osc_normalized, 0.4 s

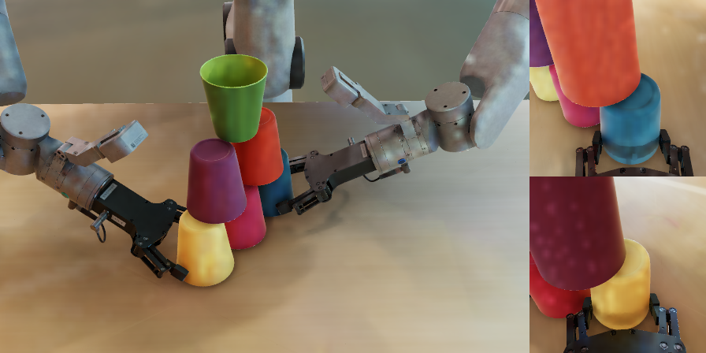R 490 -114 20, 35 83 -44, 92 -39 0, 67. L 374 19 21, 3 -90 -44, -100 -4 0, 66. Camera 985 -29 556, -77 2 -64, 3 100 0

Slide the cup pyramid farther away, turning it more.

[0.054, -0.054, 0.004, 0.010, -0.008, -0.195, -0.60, 0.149, 0.018, -0.003, -0.007, -0.011, -0.207, -0.56]
